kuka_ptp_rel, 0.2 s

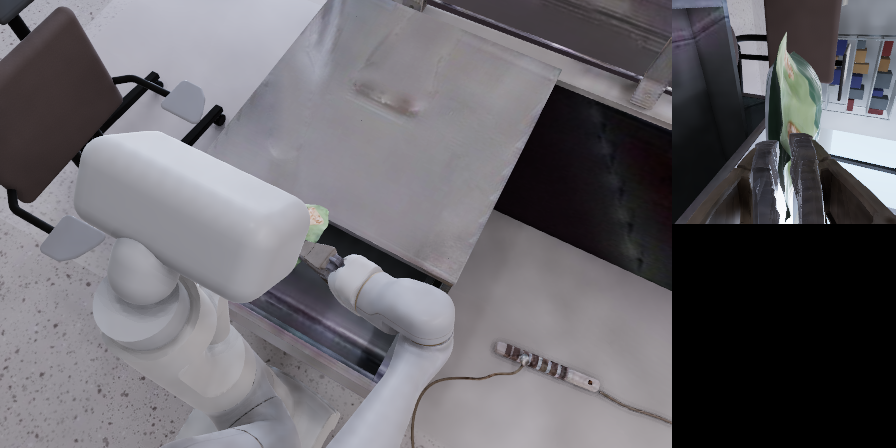R joints -25 -13 25 122 -100 -74 -19, 249 -37 107, 19 92 -35, 4 35 94, 6. Camera -32 -256 970, 37 20 -91, 48 -88 0

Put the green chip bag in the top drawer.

PTP_REL {A1 0.13, A2 0.12, A3 0.28, A4 2.14, A5 0.36, A6 0.09, A7 -2.63}
GRIP(3.5)
